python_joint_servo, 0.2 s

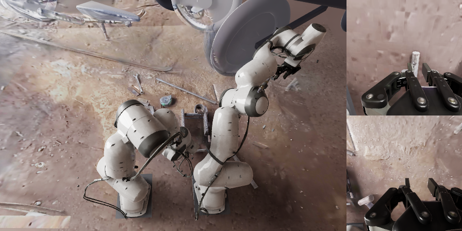R joints -1 49 -65 -67 43 92 123, 562 -669 344, 0 1 -100, -3 -100 -1, 46. L joints -39 15 -17 -162 -14 185 44, 220 -99 40, 4 -15 -99, 100 6 3, 27. Camera -164 11 1269, 46 -2 -89, -4 -100 1
right.servo_j([-0.019, 0.861, -1.135, -1.161, 0.756, 1.598, 2.145])
right.gripper.move(0.046)
left.servo_j([-0.685, 0.265, -0.296, -2.825, -0.252, 3.225, 0.776])
left.gripper.move(0.027)

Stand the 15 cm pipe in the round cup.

left.servo_j([-0.687, 0.268, -0.296, -2.819, -0.250, 3.220, 0.776])
